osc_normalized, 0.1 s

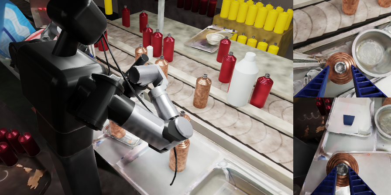R 208 2 148, -17 62 -77, 96 28 1, 24. L 395 448 146, 61 -21 -77, -33 -95 0, 48. Camera -305 -714 873, 56 56 -62, 71 -70 1

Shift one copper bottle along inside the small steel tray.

[0.000, 0.000, 0.000, 0.003, 0.003, -0.006, 1.00, -0.007, 0.007, 0.000, 0.001, 0.005, 0.003, 0.15]
